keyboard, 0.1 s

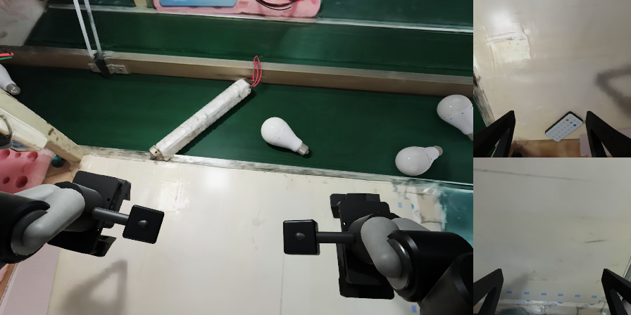R 162 430 27, 0 100 -1, 4 1 100, 89. L -212 424 72, 2 100 6, -22 6 -97, 63. Camera 564, -2 92 39, 100 2 0

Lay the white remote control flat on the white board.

L> a17 f10 w2 e5
